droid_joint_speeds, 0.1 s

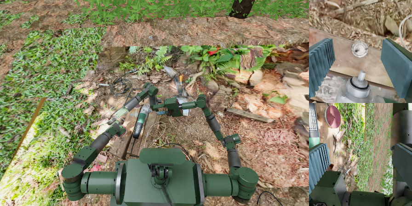R joints 153 -76 -124 -88 88 76 -120, 472 6 282, 8 91 -42, 4 42 91, 70. L joints -150 -106 138 -45 -43 86 39, 635 5 68, 2 -26 -96, -100 -8 0, 51. Camera -158 40 1267, 57 -1 -82, 1 -100 2

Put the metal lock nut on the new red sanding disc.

[0.00, 0.00, 0.00, 0.00, 0.00, 0.00, 0.00, 0.19, 0.02, 0.00, 0.01, 0.00, 0.00, -0.01, 0.01, 0.41]
